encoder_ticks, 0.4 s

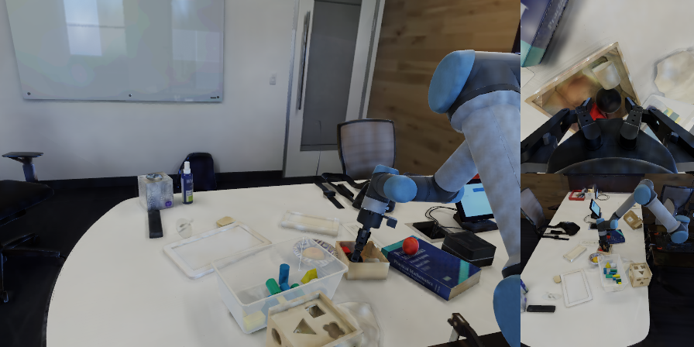R joints -196 -39 92 -128 -74 113, 629 26 52, -17 33 -93, -72 60 35, 66. Camera -155 625 650, 90 -29 -34, -29 -96 6
-185,1600,3099,597,1203,3334,66

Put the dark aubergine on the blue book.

-181,1613,3100,588,1203,3338,26
